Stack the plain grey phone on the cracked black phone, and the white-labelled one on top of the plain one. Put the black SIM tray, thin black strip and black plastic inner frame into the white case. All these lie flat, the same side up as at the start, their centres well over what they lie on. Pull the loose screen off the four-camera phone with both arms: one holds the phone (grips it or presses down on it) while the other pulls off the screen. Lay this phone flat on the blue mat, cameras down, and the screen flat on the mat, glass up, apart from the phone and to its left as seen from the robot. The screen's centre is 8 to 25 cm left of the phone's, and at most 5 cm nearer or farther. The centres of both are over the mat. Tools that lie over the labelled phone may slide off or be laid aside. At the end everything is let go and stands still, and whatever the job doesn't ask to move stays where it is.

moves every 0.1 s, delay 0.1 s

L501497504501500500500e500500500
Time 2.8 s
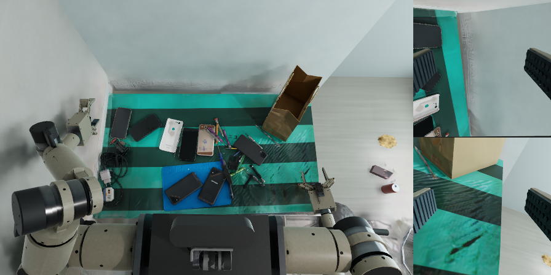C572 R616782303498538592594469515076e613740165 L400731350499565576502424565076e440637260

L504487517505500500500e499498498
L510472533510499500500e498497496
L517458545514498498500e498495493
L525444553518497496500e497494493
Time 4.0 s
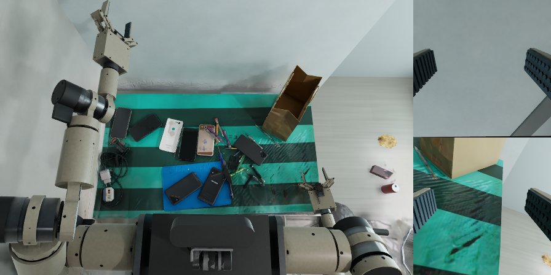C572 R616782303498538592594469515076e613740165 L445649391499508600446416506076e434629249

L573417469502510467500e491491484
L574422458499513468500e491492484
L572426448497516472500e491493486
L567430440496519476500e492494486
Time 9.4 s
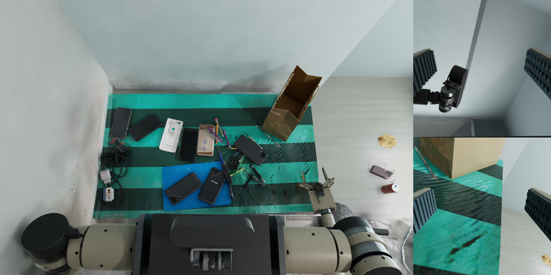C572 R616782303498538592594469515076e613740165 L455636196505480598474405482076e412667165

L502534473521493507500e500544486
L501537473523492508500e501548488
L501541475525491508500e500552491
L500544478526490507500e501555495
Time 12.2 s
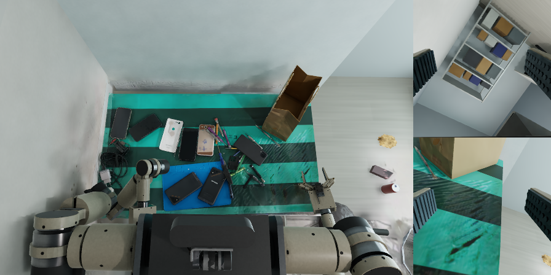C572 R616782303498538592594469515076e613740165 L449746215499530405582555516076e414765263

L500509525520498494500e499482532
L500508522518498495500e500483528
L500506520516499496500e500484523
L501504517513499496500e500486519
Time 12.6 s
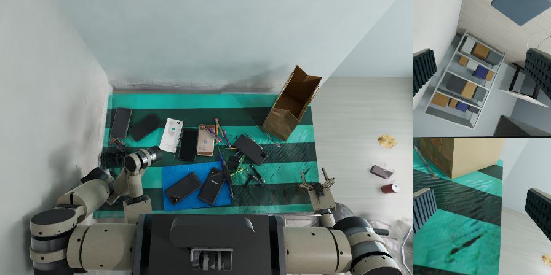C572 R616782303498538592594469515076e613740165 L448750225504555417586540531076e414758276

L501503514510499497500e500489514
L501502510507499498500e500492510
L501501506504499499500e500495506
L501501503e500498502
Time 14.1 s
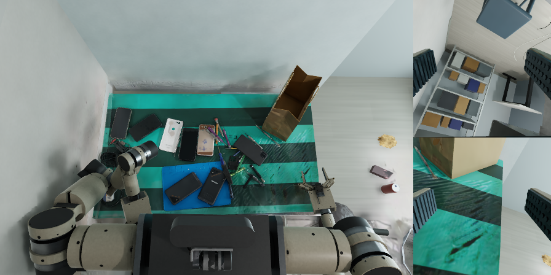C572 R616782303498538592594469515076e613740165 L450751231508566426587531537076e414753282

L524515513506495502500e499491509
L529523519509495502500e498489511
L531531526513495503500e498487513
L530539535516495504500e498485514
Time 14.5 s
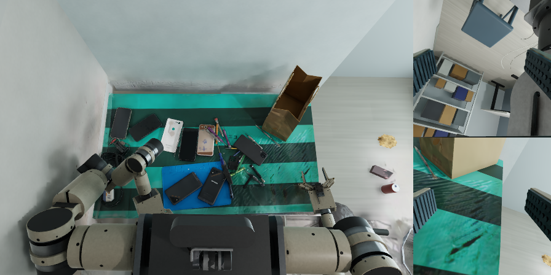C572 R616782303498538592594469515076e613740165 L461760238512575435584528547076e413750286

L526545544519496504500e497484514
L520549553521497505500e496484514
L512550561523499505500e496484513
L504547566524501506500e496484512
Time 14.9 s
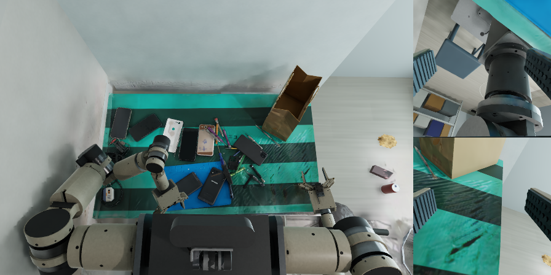C572 R616782303498538592594469515076e613740165 L472780258510591461579517559076e412743292

L497540568524502507500e497484511
L492531565522503507500e497485510
L490523557518504506500e497488508
L490514543514503505500e498491505
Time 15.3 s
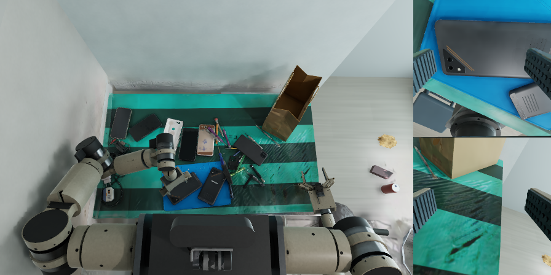C572 R616782303498538592594469515076e613740165 L472796287501600494581503559076e411737296

L493507525508502504500e500495503
L498503509503501501500e500498501
hold
hold
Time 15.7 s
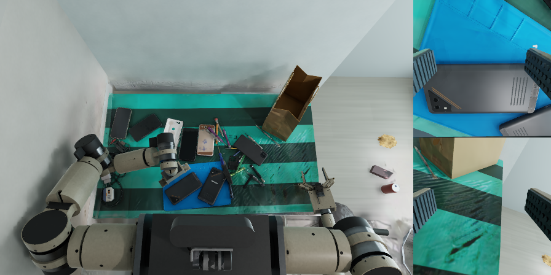C572 R616782303498538592594469515076e613740165 L470799296497600504582500557076e410735298

hold
hold
R500500500500500500460
R500500500500500500460
R500500500500500500463
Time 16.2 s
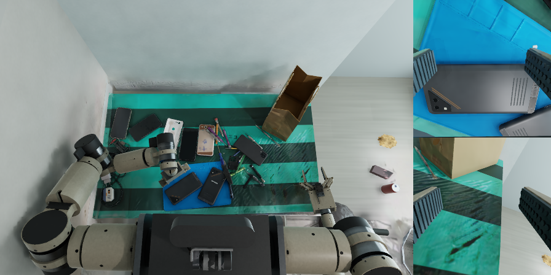C572 R616782303498538592594469515059e613740165 L470799296497600504582500557076e410735298

R500500500500500500482
R500500500500500500495
hold
hold
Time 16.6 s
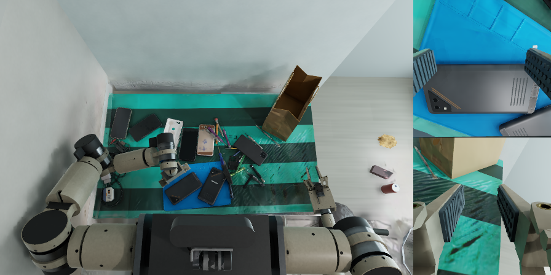C572 R616782303498538592594469515031e613740166 L470799296497600504582500557076e410735298

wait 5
R499500501500501501500e500501501
R497501504500502506500e499505504
R494503509500504512500e499510507
R489504514500506517500e498515512
R484506517499507522500e497519515
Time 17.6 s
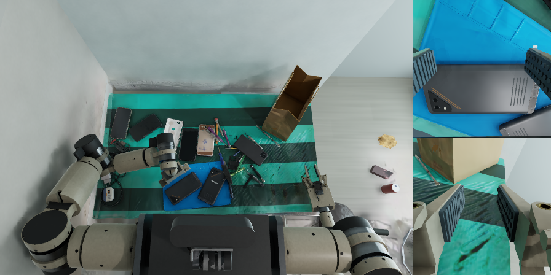C572 R614783306498538592598482510031e613743168 L470799296497600504582500557076e410735298

R478507520499507527500e497522519
R470508524498507530500e497525524
R463508526496507533500e496527529
R453506527494505536500e495527533
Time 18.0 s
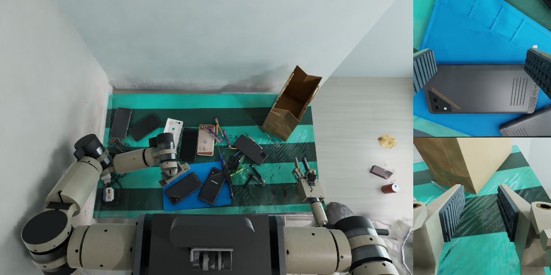C572 R603786315491538592597524499031e612753177 L470799296497600504582500557076e410735298

R443505527492503538500e495527537
R433502525490502539500e495526541
R425499521487499538500e494524544
R419495516484496536500e493522548
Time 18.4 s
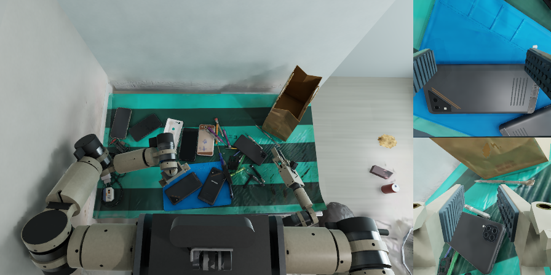C572 R576789326471540587567573488031e610764193 L470799296497600504582500557076e410735298

R414491508482493533500e493519551
R411488499480491530500e494515552
R413486489478489526500e493511553
R417486479476487521500e493507553
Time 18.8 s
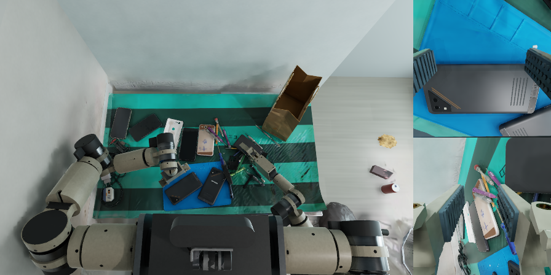C572 R538785327441542569527591468031e607771215 L470799296497600504582500557076e410735298

R425487470475487515500e493503553
R435490463476487509500e493499551
R446494458477486505500e493495549
R459498456477487500500e493492547
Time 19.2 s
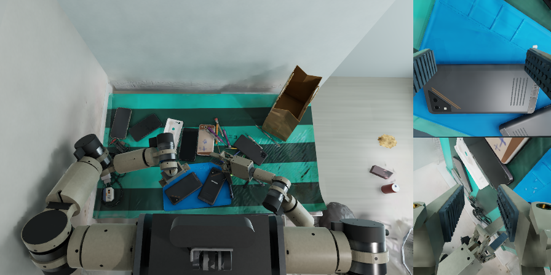C572 R506781312420547537518578440031e605772237 L470799296497600504582500557076e410735298

R471503456479489495500e493489545
R481506458482490492500e494488540
R491508462484492490500e494487536
R499509468486494489500e495486532
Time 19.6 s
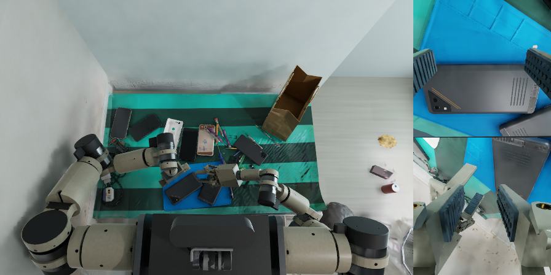C572 R494782292420560505535553423031e602767255 L470799296497600504582500557076e410735298

R504510474488495488500e495487527
R507510480491496489500e495488523
R507508486494498491500e498490517
R507506491496500493500e498493512
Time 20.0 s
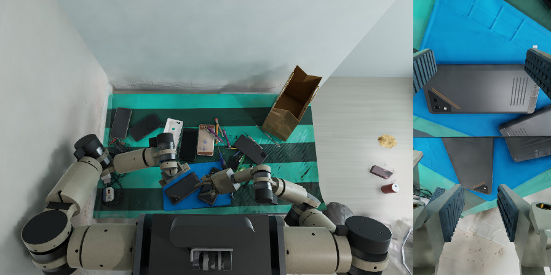C572 R495786280430571487549533419031e601762266 L470799296497600504582500557076e410735298

R505504496497500496500e499496507
R502502500e499498503
R501501503
R500501503
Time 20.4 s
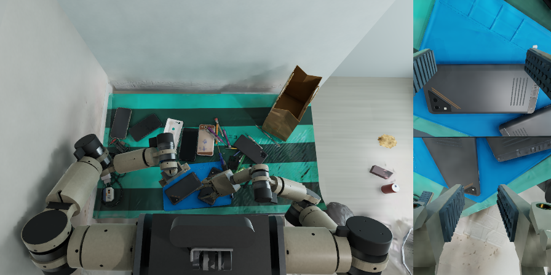C572 R496788277434573483551528419031e601761269 L470799296497600504582500557076e410735298

R500501503
hold
hold
hold
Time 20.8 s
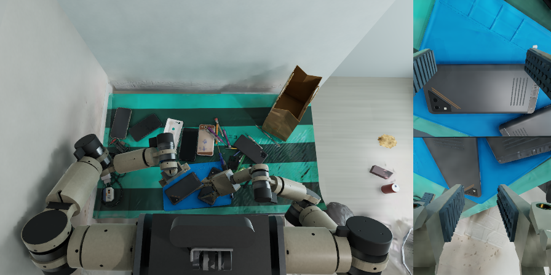C572 R496788278434574484551528418031e600761269 L470799296497600504582500557076e410735298

hold
R495503500 L499502500
R490507499 L499504500
R489508497501500499500 L499504499
R489508497 L499505499500500501500
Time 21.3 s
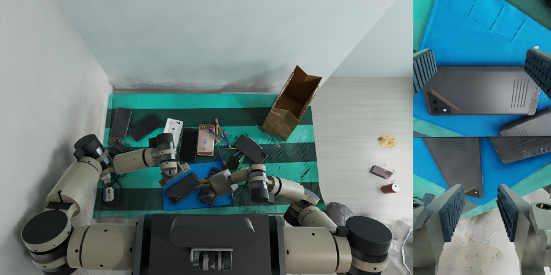C572 R494790278434574485551528418031e599761268 L469800296497600505582500557076e410735298

R490507498 L499505499
R490507498 L500504499
R489508498 L499504499501500501500
R489508498 L499505499
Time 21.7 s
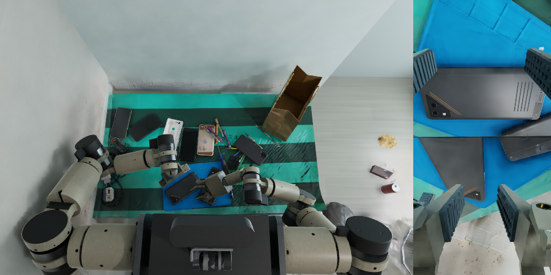C572 R489793277435574485550528418031e596760268 L469802296496600505582500557076e410736297

R489507498e497497503 L499505499
R489507497500501500500e498496505 L499505499
R491507498 L499504499
R492506499 L499504499
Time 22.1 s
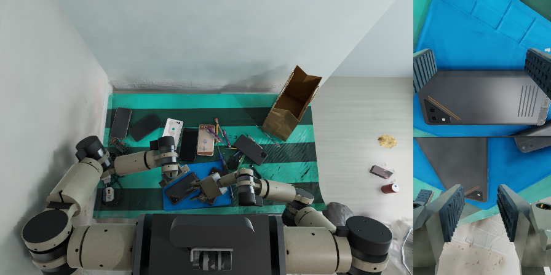C572 R484796276435574485550528418031e593759268 L469804295495600506582501557076e410737297

R493505499 L499503499
R493505499 L500503499
R494505498 L500503500
R495504498e499496505 L499503500501501501500
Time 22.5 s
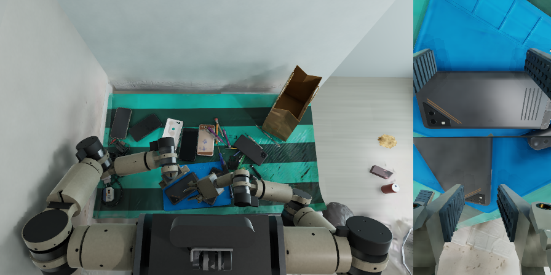C572 R481798276435574486550528418031e592759268 L468805295495600506582501557076e410737296

R495503499e500495507 L499502500
R496504500 L500502499
R496503500 L500502499
R498502500
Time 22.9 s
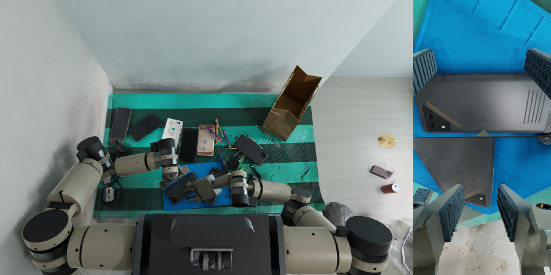C572 R479800276435574486550528418031e591758269 L468806295495600507582501557076e410738296

R499502500 L500502500
R499503500e502497506 L500503499
R499504500e503496507 L501504499
R501504502 L501504499
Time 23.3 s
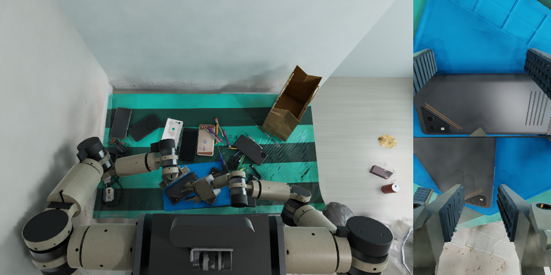C572 R478801275435574485550528418031e591757270 L468807295495600507582501557076e410738296

R500503501 L500503499
R500503500 L500502500
R500502500 L501502499
R499502501 L501502499
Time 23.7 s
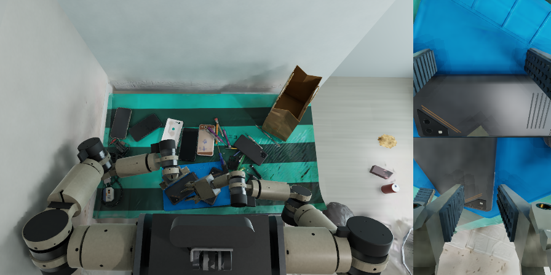C572 R478802276435574486550528418031e591757271 L469808295495600507582501557076e410739295

R499502501e502496506 L501502499
R499502501e502496507 L500502499
R500502502
L501500499
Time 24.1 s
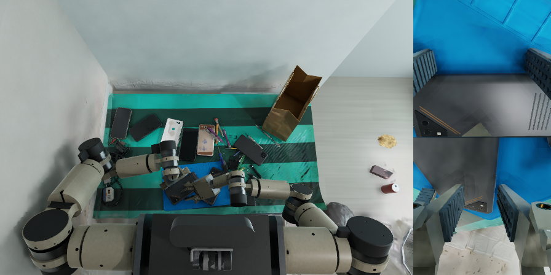C572 R478803276435574486550528418031e592756272 L469809294495600506582501557076e410739295

R499500501 L502500498
R499500502 L501501498
hold
R499500501 L501500498
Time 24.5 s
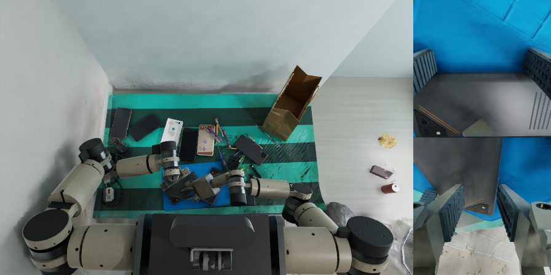C572 R478803277435574485550527418031e592756273 L469809294495600507582501557076e410739295

R498500502e501495507 L502499498
R499499502e501494508 L502499498
R500499502
hold
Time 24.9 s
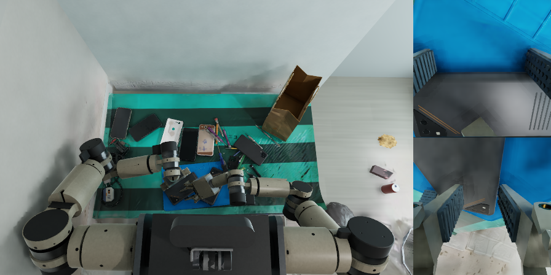C572 R478803277435575485550527418033e592754274 L469809294494600507582501557077e411739295

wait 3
R499499502 L501500498
R499498502 L501498498
R499497502 L501497498
R500496504501499500500 L501496500500499499500
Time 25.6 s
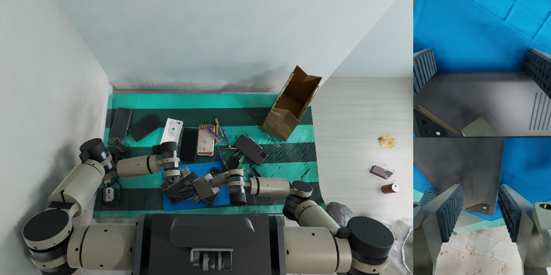C572 R477803277435575485550527418033e591754275 L469809294494600507582501557077e411739295

R500495505 L501495502499498499500
R501493510503497499507 L501494506499496500500
R502492513505496498500e498483518 L501493509499495500500
R501492514505496498500e498483518 L501493510499494499500
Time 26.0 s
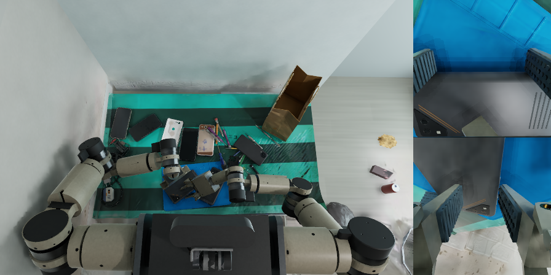C572 R478801279437576485553528420034e591751278 L469807296494600506579501561077e411738295

R502493515505495499500 L500494510500494499500
R502493515505495499500 L500495510500494500500
R501496509503498499500 L501497505499496500500
R500497509503497499500 L501497505499496499500
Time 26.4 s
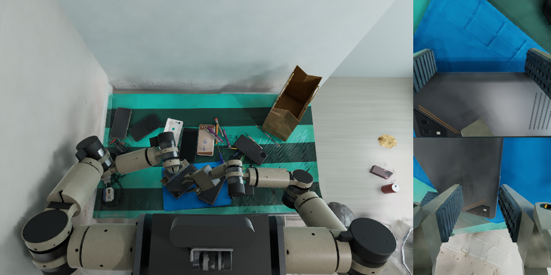C572 R479798284440579486559531426034e590745283 L469805300494600505574501568077e411737297

R501497513504496499500 L501497509500495499500
R502496515505495499500 L501498510500494499500
R502496513505496499500 L501498508499495499500
R501497513505496500500 L500498509499494500500
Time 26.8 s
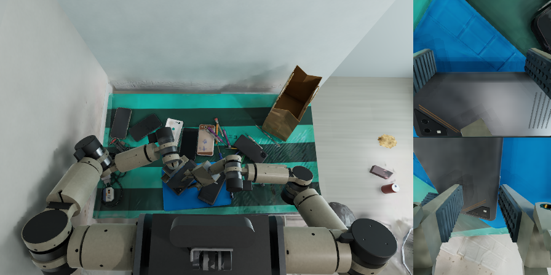C572 R480797289443581486564534431034e588742286 L469804304494600504568501573077e411736297

R501499514505495500500 L501499510500494500500
R502499515505495499500 L501500510500494499500
R502499515505495499500 L501500510499494499500
R501499509503497500500 L501500506499496499500
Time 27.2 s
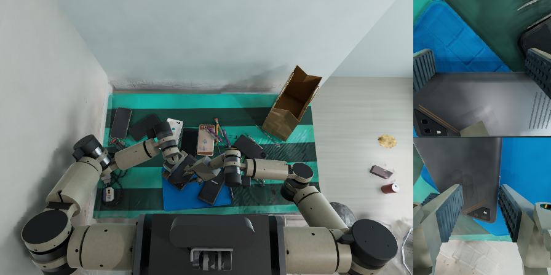C572 R481797295445582488569537438034e588739288 L468803308494600503561501579077e411735298

R501499509503497500500e497501498 L501499506500496499500
R501499513505495500500e495500498 L501500509500494499500
R501499514505495500500 L501500510499494499500
R502499514505495500500 L502500510499494500500
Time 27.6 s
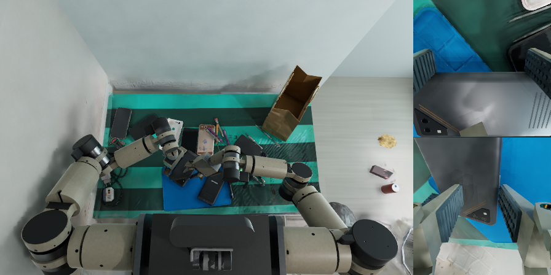C572 R482797299446583489573540445034e586738288 L468803312495600502555501584077e411735298

R501499511504496500500 L502500507500496500500
R501499511504496500500 L501499507500495499500
R502499513505495500500 L501499509500494499500
R502499514505495500500e496499499 L502500510500494499500
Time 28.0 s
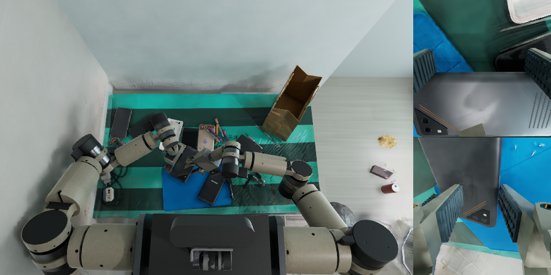C572 R484797304447584491576543452034e586736289 L469803316495600502548501588077e411734298

R502499514505495500500e495500498 L502500510499494499500
R500499510503496500500 L501500507499496499500
R501499510503496500500 L502499508500496499500
R502499513505495501500 L502499510500494500500
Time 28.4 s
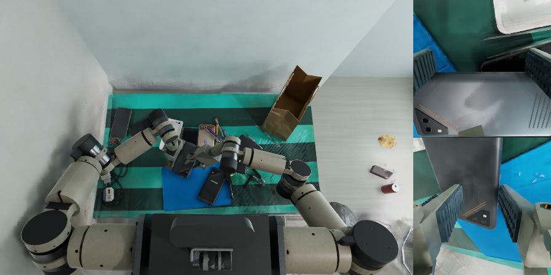C572 R485797310448585493580545460034e584735290 L469804320496600501540501591077e412733299

R502499514505495501500 L502500510500493500500
R502500514505495501500 L502500510500494499500
R501500509503497501500 L501499506500496499500
R501500509503497500500 L501499506500496499500
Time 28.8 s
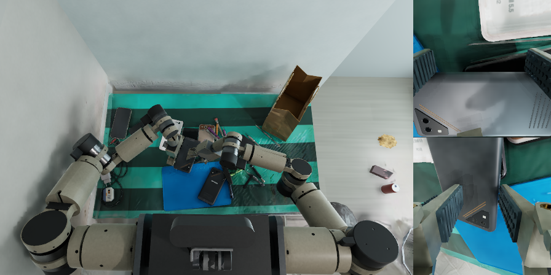C572 R486797315448585495582548469034e584733290 L469804324497600501532501595077e414732299

R501499512504495501500e496500498 L502500509500495499500
R501499513504495501500e496501498 L502500509500494500500
R501500511504496501500 L502500508499495500500
R501499507503497501500 L502500505500497499500
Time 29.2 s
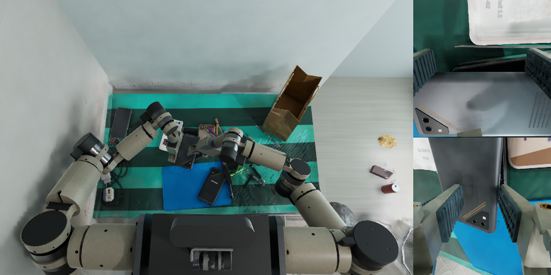C572 R487797320447585496583550477034e583733290 L470804328497600500525501597077e415731299

R501500506502497501500 L502500505500497499500
R501501508503497501500 L501501506500496499500
R501501508503497500500 L502501506500497499500
R500501507502497500500 L502501505500497500500
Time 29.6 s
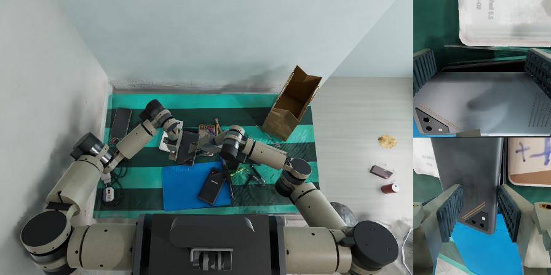C572 R487797323447585497584552482033e584732291 L470804330498600500520501598077e416730300

R500500506502498501500 L501501504500497500500e506503498
R500500505502498501500 L501501504e504504497
R500500503 L502500501
R500501502501498500500 L502500501500498500500
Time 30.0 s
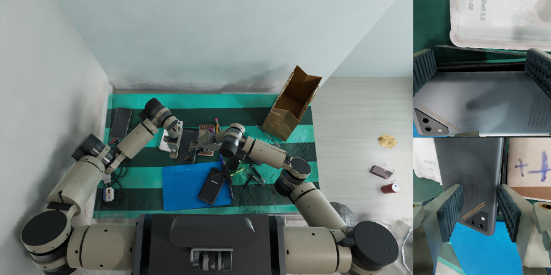C572 R488798325446584498584553486033e583731291 L470804332498600500517500599077e417731299

R500501504 L501501502
R500501504501499501500 L501501503500498499500
R500501503502498501500e499504498 L501501503
R500501503 L501501502
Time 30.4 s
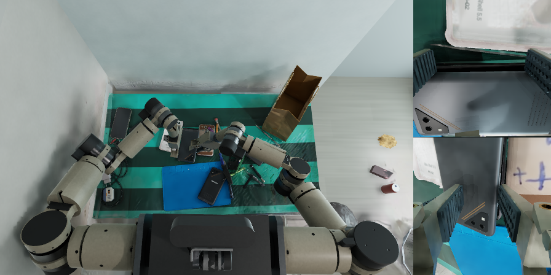C572 R488798327446584498584553489033e582731291 L470805333499600500514500599077e418731299

R499500502 L501501501500499500500
R500500502501499501500 L502501502
R500500502 L501500502500499500500
R500501502501499500500 L501500501
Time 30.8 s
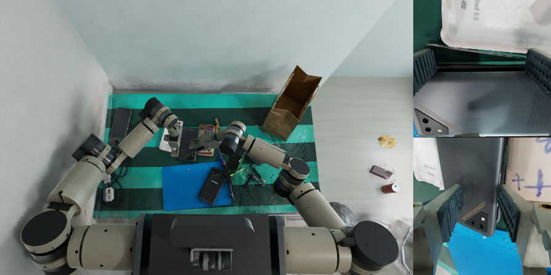C572 R488799328446584499584554491033e582732290 L471805334499600500513500599077e418730299

hold
R499500501 L501500501500499500500
R500500502501498501500 L501501501
R500501502 L501501501500499499500
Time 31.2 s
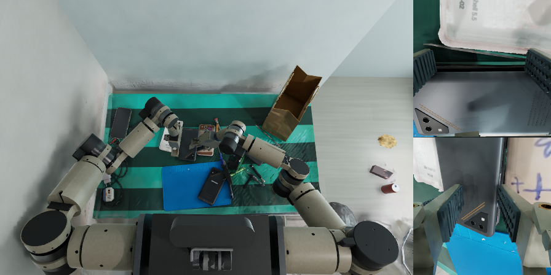C572 R489799329446584499584554492033e582732290 L471806334498600500512500599077e418730299

R500501502 L501501501
R500500502 L501501501500499500500
R500501501
R499502500 L501501500
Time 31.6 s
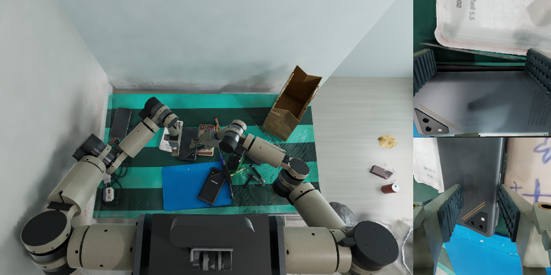C572 R489799330445584498583555493033e581731290 L471806335499600500510500599077e419730299

R499502500 L501502500
hold
hold
Le503504498
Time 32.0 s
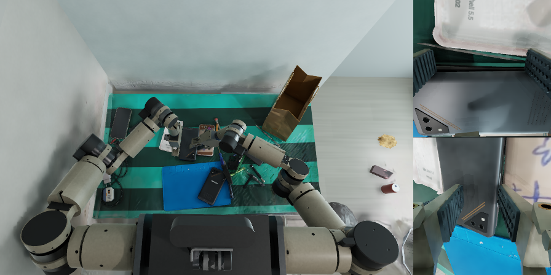C572 R489800330445584499583555493033e581731290 L471807335499600500510500600077e419730299

Le503504498
L502501499
hold
hold
